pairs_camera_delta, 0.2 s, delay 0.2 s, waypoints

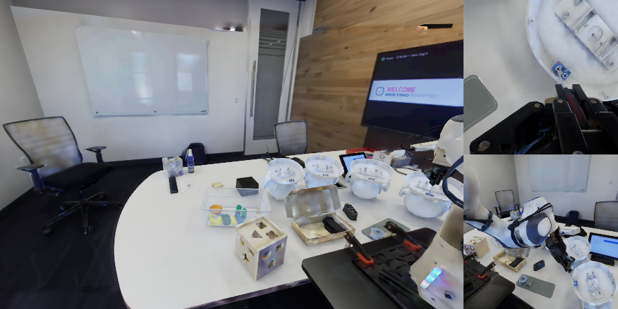R 961 130 885, 28 77 57, 96 -18 -22, 14. Camera 655, 3 -94 -35

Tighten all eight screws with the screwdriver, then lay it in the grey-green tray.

position x=-3 y=+0 z=+0 rotation rx=-0.1 ry=-0.1 rz=-0.2 grip=-14
